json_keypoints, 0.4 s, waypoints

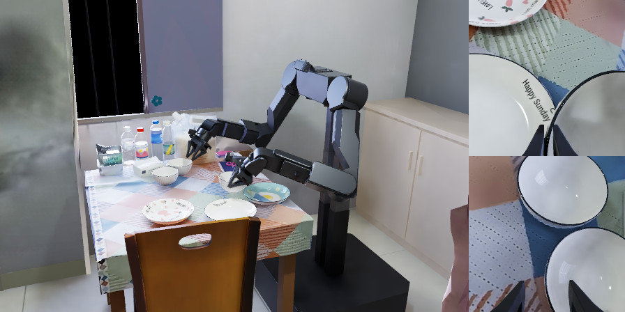R 530 -221 100, 65 23 -73, 50 -85 17, 33. L 465 155 107, 58 -37 -72, -36 -91 18, 6. Camera 974 1634 796, -31 -89 -34, -94 33 0
{"right": {"points": [452.1, -249.1, 187.6, 516.4, -198.6, 95.9, 542.7, -243.6, 104.8]}, "left": {"points": [394.7, 199.5, 193.5, 459.9, 142.6, 109.3, 469.5, 166.8, 104.6]}}

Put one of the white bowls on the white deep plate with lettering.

{"right": {"points": [452.0, -249.1, 187.6, 516.4, -198.4, 96.0, 542.7, -243.5, 104.9]}, "left": {"points": [431.6, 298.1, 183.3, 498.2, 246.8, 97.1, 505.0, 265.3, 93.6]}}
